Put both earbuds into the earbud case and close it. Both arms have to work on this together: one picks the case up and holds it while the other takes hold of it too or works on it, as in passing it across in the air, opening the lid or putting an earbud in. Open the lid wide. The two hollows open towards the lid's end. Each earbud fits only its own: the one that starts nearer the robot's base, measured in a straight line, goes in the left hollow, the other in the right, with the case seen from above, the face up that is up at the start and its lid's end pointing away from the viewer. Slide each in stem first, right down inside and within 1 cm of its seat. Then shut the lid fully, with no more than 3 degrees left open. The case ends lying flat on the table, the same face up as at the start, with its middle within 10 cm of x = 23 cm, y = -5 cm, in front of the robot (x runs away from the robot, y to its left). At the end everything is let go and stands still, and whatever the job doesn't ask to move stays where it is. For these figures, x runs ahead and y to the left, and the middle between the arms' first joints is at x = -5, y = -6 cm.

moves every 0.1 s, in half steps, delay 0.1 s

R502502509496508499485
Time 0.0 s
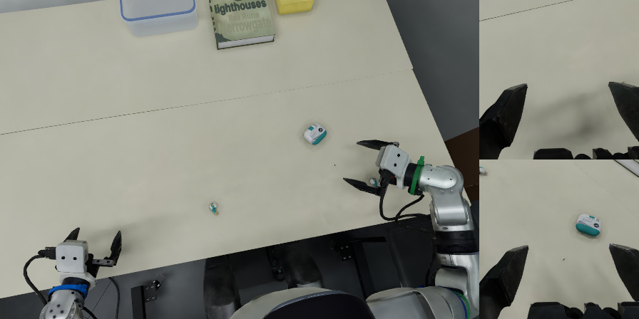C575 R562666299427557538540490591082e596641235 L423670262502554584599508493081e452643187

R504504517492518498485
R506508538482540498490
R509508555474556498500
R509514563466570497500
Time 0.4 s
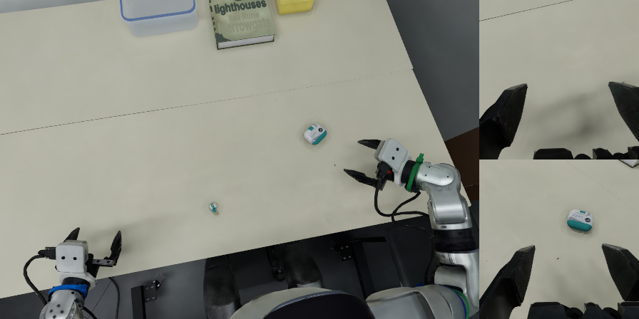C575 R564667304434560545553495584067e595641237 L423670262502554584599508493081e452643187

R510522559460576495500
R502528549456580495500
R497532540454580496500
R492534529452578494500
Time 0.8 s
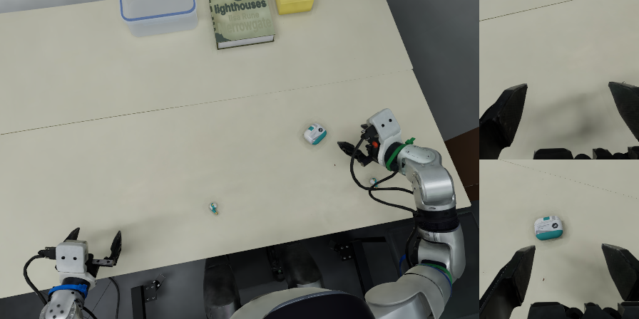C575 R563668317458570558585508552067e589642250 L423670262502554584599508493081e452643187

R493532521453580492500
R481530512452578494500
R465522509455576499500
R445518507457578501500
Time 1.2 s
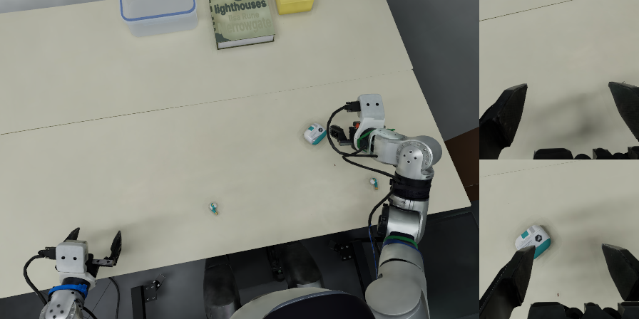C575 R562673323490585552599511503067e574644263 L423670262502554584599508493081e452643187

R449516501458578497500e414484537
R459516501461576492500e435474527
R469504500477550493500
R458502497479544493500
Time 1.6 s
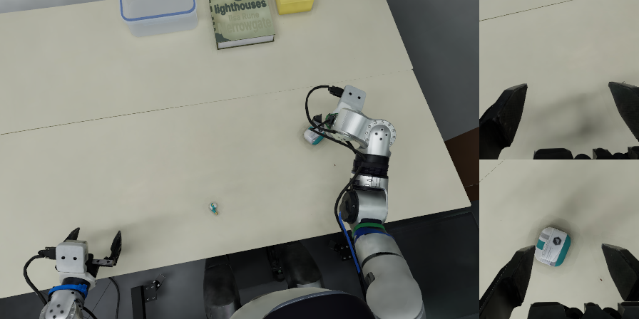C575 R553677323507595529590506456067e558642270 L423670262502554584599508493081e452643187

R476498499483538492500
R480498498483534492500
R500496502492520490500
R492490507499506494500
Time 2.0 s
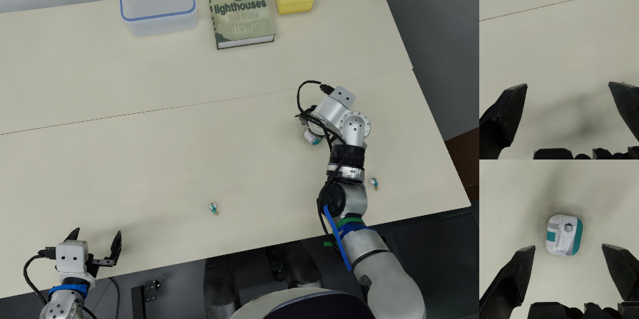C575 R549679321514598513576498435067e547638273 L423670262502554584599508493081e452643187

R492484510505498495500
R492482510507494495500
R493480513507494495500
R494482511507494495500
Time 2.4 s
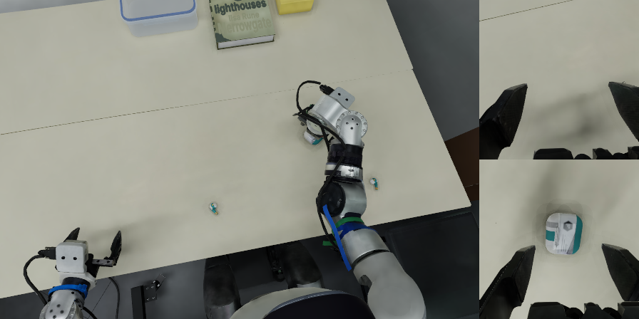C575 R548679321514598513576498435067e547637273 L423670262502554584599508493081e452643187

R496486509505496495500
R496490507
R497494503
hold
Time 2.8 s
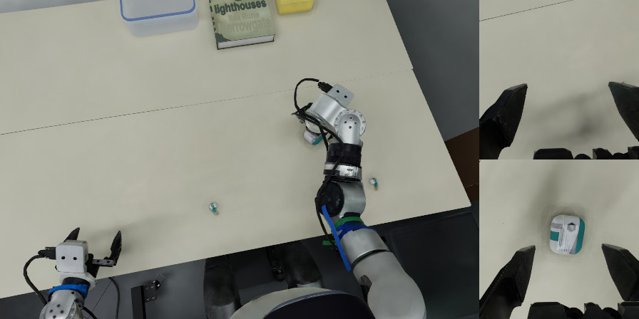C575 R548677323516597516577498436067e546637273 L423670262502554584599508493081e452643187

hold
hold
hold
R502506500500504500500
R503510503500506502500
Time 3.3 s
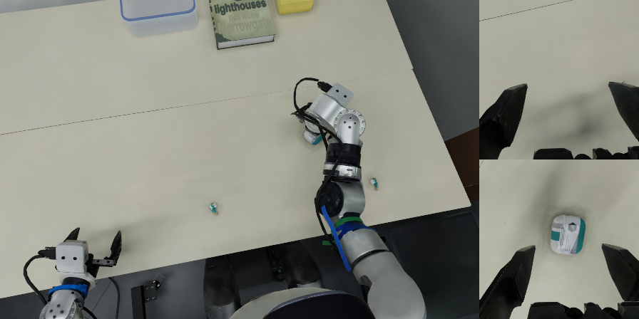C575 R548677323516597516577498436067e546637273 L423670262502554584599508493081e452643187

R509526504502512502500
R512536503502516502500
R514532503502514502500
R512528503500510500500
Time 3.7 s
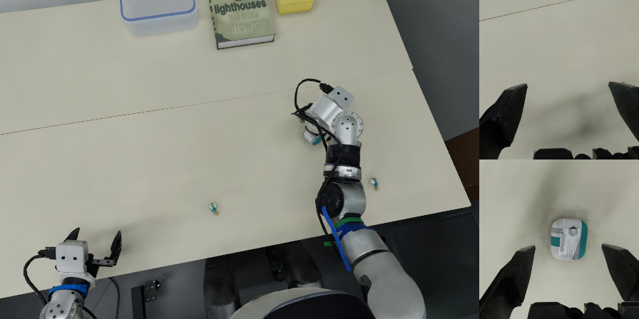C575 R549681324516597516572500431067e547637273 L423670262502554584599508493081e452643187

R510526502
R508526500
R510524500498504500500
R508522500
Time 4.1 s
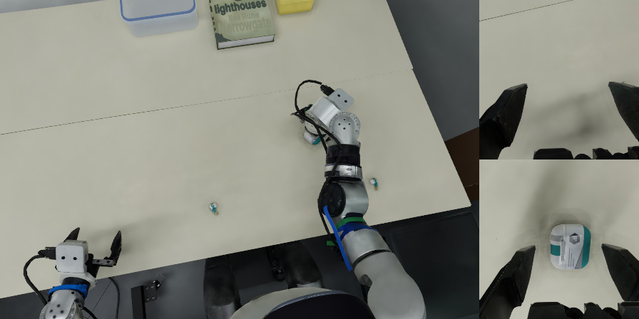C575 R549684324516597516571500430067e548637273 L423670262502554584599508493081e452643187

R509522498
R506520499
R506514499500502500494
R507510497498502500494
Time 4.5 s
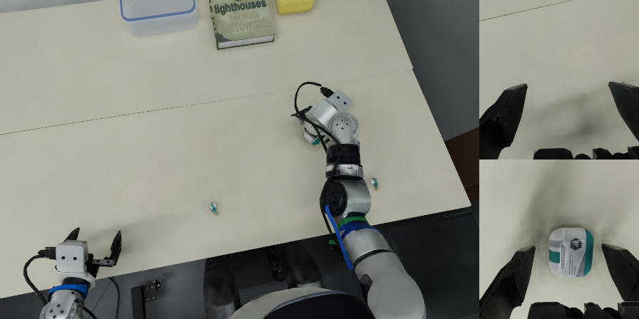C575 R550687325516597516571500429066e549637273 L423670262502554584599508493081e452643187

R504506499500502500488e494496501
R504506499498502500488
R504502499500502502488
R504500501500502502488
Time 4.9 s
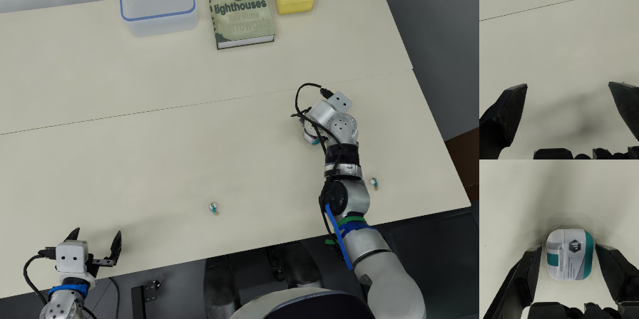C575 R550688325517597516570499429051e548637273 L423670262502554584599508493081e452643187

R500502498500500502488
R498504498500500502488
R498502498500500500494
R500502498498500500494
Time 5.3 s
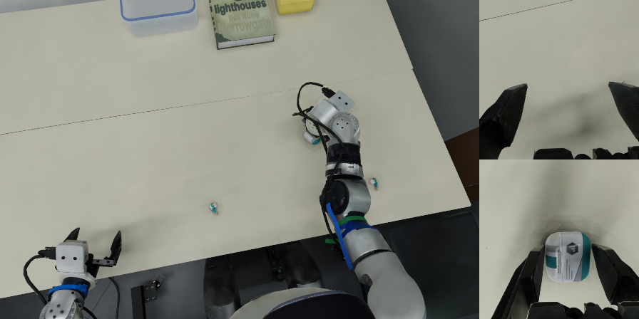C575 R551687325517597516570500429046e549636274 L423670262502554584599508493081e452643187

R500502498498500500494
R500504498498500500504
R500502498
hold
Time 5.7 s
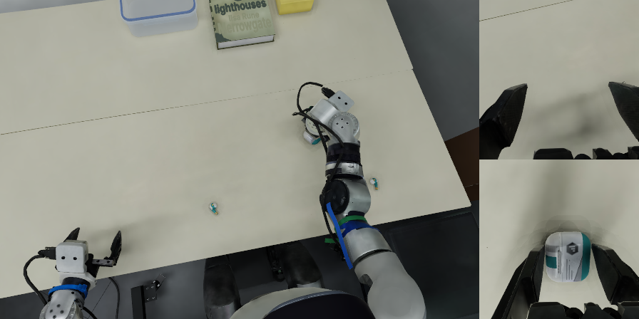C575 R551687325517597516570500429046e548636274 L423670262502554584599508493081e452643187

hold
R498488500 L515498507504502499463
R496472499502498502500 L531496517509502498463
R474448505513492517500 L570490538520506494476
R454430515526488532500 L601486555529510490495
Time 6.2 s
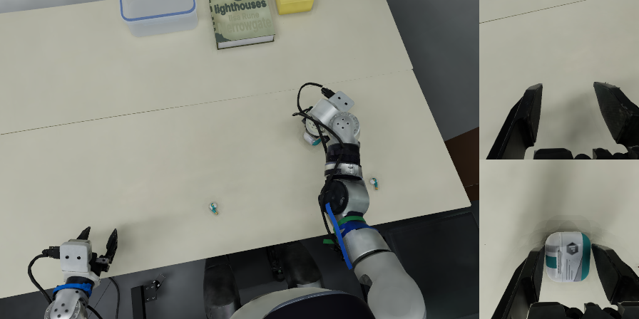C575 R550686324516598515571500429046e547637273 L426670264502551586599508493047e454645187

R424430518542478552500 L625482566536514487500
R410436519550472564500 L634478572537514488500
R399438513556468571500 L640476573537514488500
R397434511558468572500e482530471 L640478571537516490500
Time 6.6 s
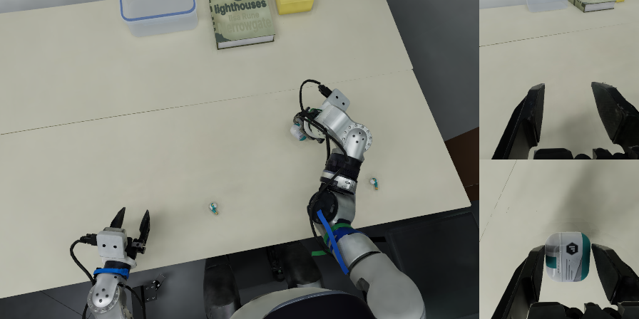C575 R538677325484593535573534441046e543642269 L446668275510532594599501489045e462653189

R396432498560468572500 L642480572539516490500
R400432491560468572500 L644480570539516490500
R402432479560466574500 L646480571539516490500
R402428473560466572500 L649482569537518490500
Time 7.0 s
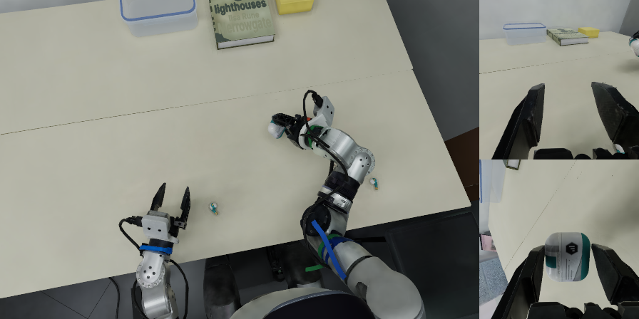C575 R521670324443562554556577470046e541649262 L468664287518508598598498482045e472661196

R400424460559464570500 L646482564537518490500
R403428455557466568500e529540451 L644482562537518490500
R426442462544474551500e526526467 L617484546530514494500
R443456471533480538500 L592488530521512496500
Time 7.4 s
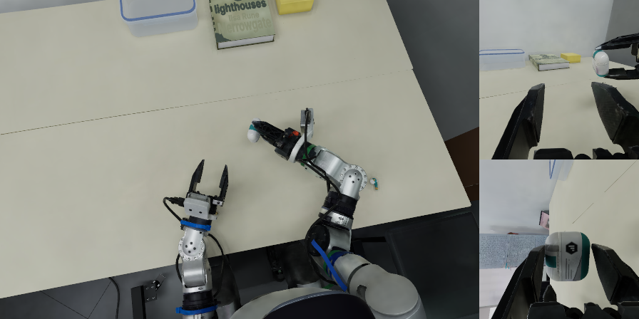C575 R507660318418516554523597506046e545657254 L489661299523486596597496476045e481665207

R465468484518488522500 L557490512513510499500
R485486493508494510500 L540488505507508497500
R495492497 L527486500504506499500
R497494497 L527486500504506499500
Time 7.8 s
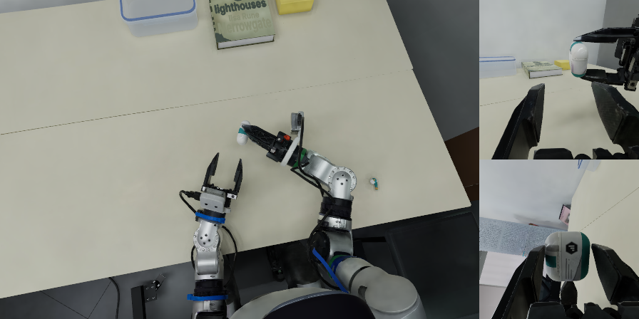C575 R501656316413501550511598517046e547658252 L495662302525481595596497474045e484665211

R498494498 L525486499504506499500
R498494498 L525486499504506499500
R498494500 L520488500504506499500
R500494500 L512490501
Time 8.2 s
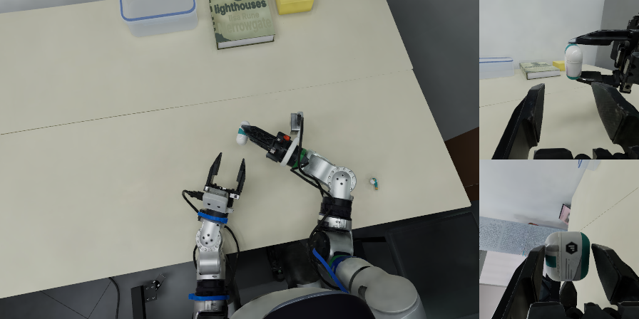C575 R501656315413501549511598518046e547658252 L497661302526480594596497473045e485665211

R500494500 L506494501
L504498501
hold
hold
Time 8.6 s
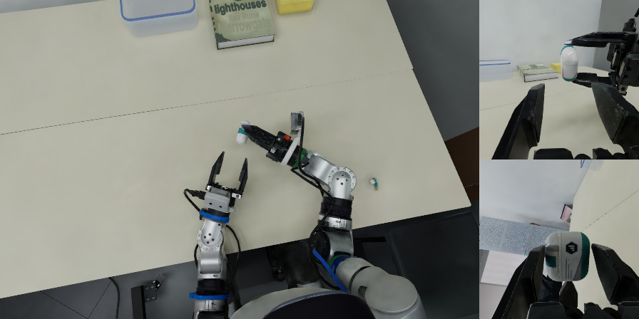C575 R501656315413500549510598518046e547658252 L498660302527479594596497471045e485665212

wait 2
L503500505
L506498510
L511496523
Re498500498 L508500518e496500518
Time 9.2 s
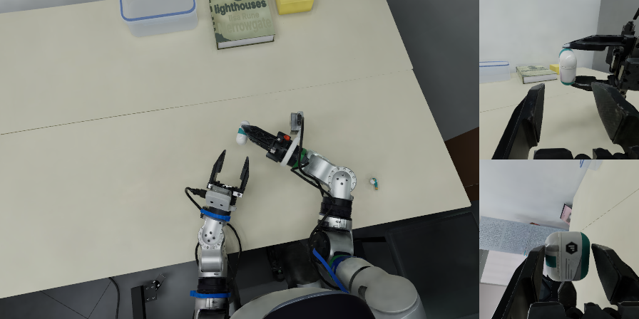C575 R501656315413500549510598518046e547658252 L499659303528478593596497471045e485665213

L509502523
L508504518
L508500522
L506502520
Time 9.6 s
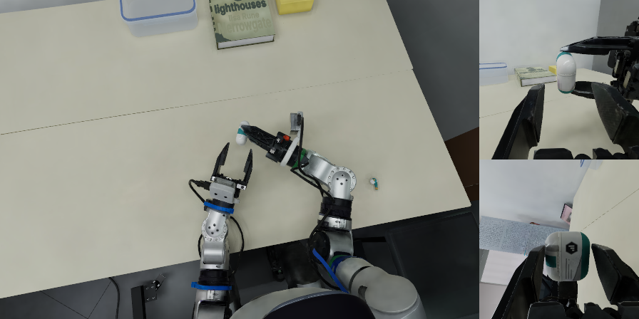C575 R501656315413500549510598518046e547658252 L500658307528478593596497471045e485665217

L506500520
L504502517
L502502517
L501502516
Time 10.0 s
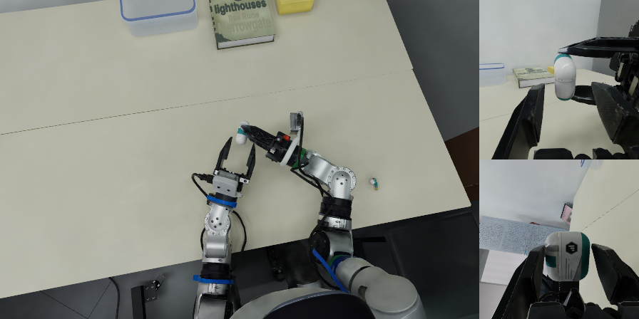C575 R501656315413500549510598518046e547658252 L502658310528478593595497470045e486665220

L501500516
L499500512
L496502507498496502460
L495502503498496502460
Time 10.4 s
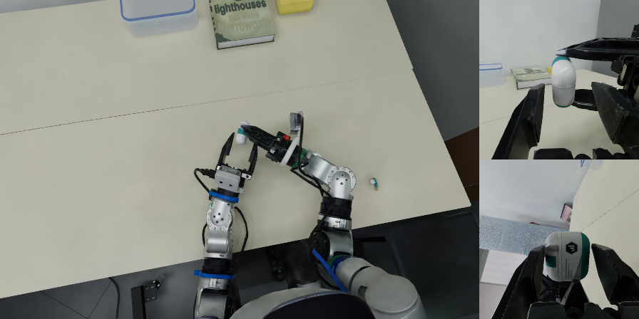C575 R501656315413500549510598518046e547658252 L503657312528479593595497470038e486664222

L498502502500498502469
L502500500500502502480
L502500500500500500480
L502500500500500500480
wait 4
R500500500500502500517
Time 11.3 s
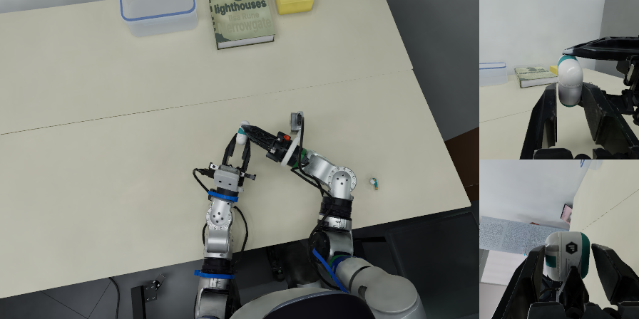C575 R501656315413500549510598518046e547658252 L502658312526479594596497472021e486664222

R500500500500502500517
R498502498500500500512
R500506498
R500506498
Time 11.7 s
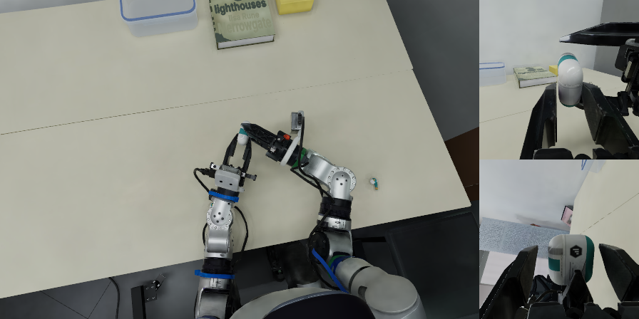C575 R501655316413499550510598519061e546658252 L503658312527479594596497472021e486664222

R498506498
R498506498
R510504492
R519502488
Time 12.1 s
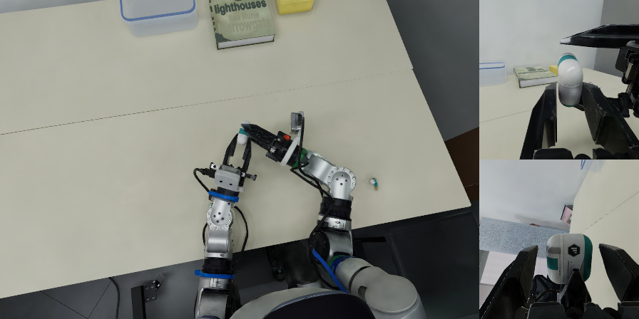C575 R501656315413500550510598518061e547658251 L502658312527479594596497472021e486664222

R533496479505498495500
R544490477512496492500
R531490478531488478507 L494502499498502500490
R510490484546482467507 L490504498494502499490
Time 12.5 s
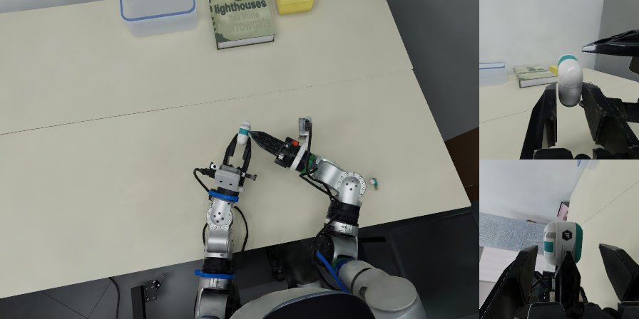C575 R507656312412502548514596522063e550659250 L502658312527479594596497472021e486664222

R488494491559476453505 L486508497490502498490
R475498493562474450500 L484508497488502497490
R474498498567474447500 L479512493484504497490
R472492498569472447500 L471514492480504496490
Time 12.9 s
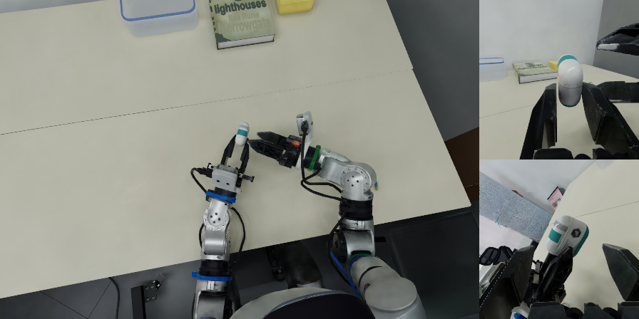C575 R506656310408513537532577555068e559657254 L501659312529484594595496470021e485665221

R473492500571472448500 L467516491477504493490
R475492501569474447500 L467516493475504493490
R477492503568476451500 L473512494479504493490
R479490504565476453500 L478510495485504495490
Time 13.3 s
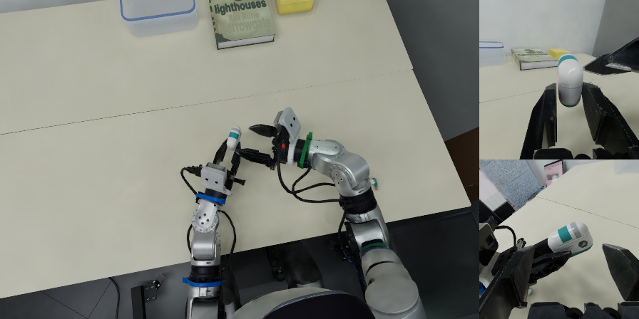C575 R500656309409530528538537585068e564653259 L496662310531496595594490469021e482665219

R486490507551482464500 L483508494489502496490
R490490508536488475500 L480508496489502496490
R498490510521496490500 L486504497493500496490
R501486513513502499500 L490502498
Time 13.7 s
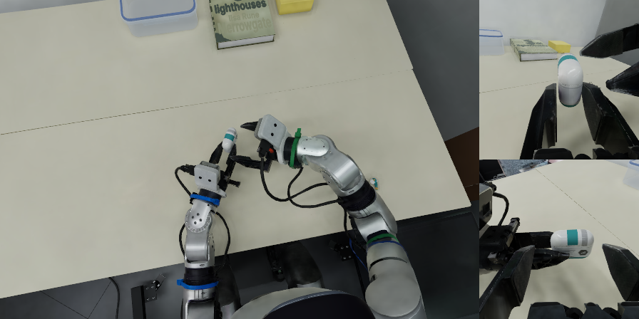C575 R497657307413543525530505595068e565648264 L494664310533503594594485468021e480665219

R505482513508504502500 L492498500
R507484514505506503500 L494498499
R507484514505506503500 L494498499
R507484516505506503500 L494498501
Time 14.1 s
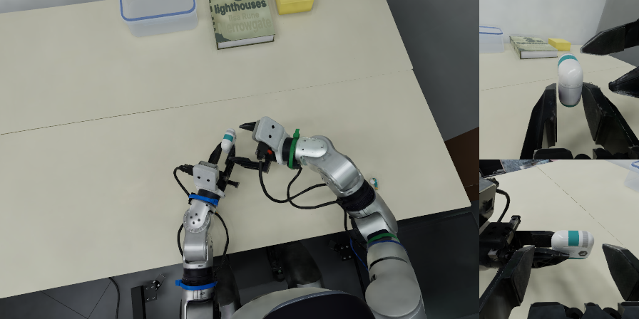C575 R497657307413543525530504595068e565648264 L494663309533503594594485468021e479665219

R507488514503504503500 L494500501
R504492509 L496502499
R503494507
R501498504
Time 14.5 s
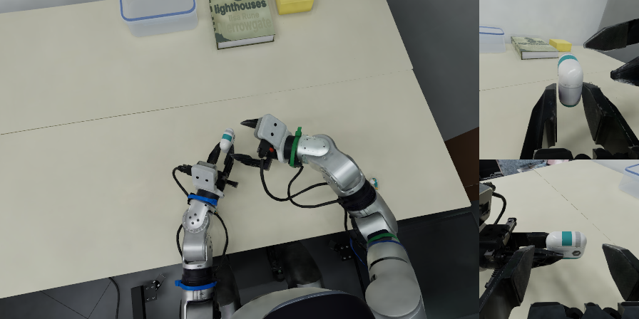C575 R498655309413541528532503595068e565648264 L493663309532503595594484469021e479665218

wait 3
R496502499
R494504501
R485510503
R479514504500502502500
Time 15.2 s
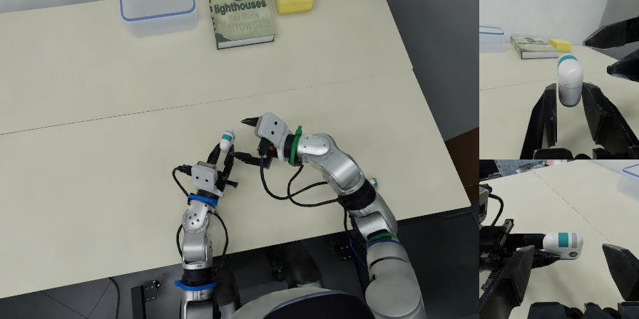C575 R497655310413541528532503595068e565648264 L493663309532503595594484469021e479665218

R479514502
R484512501
R485514501
R482512500
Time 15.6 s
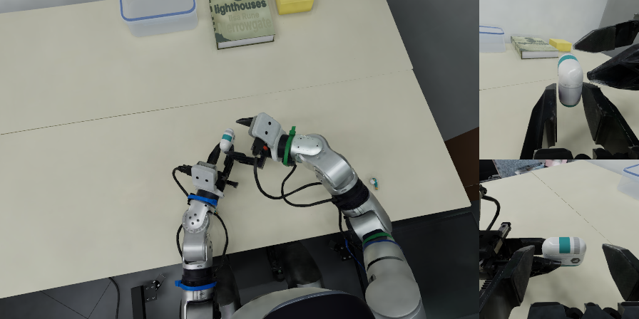C575 R494657310413540529533503594068e563649264 L493663309532503595594484469021e479665218

R481510502
R484510501
R485508501
R490506498500498500491
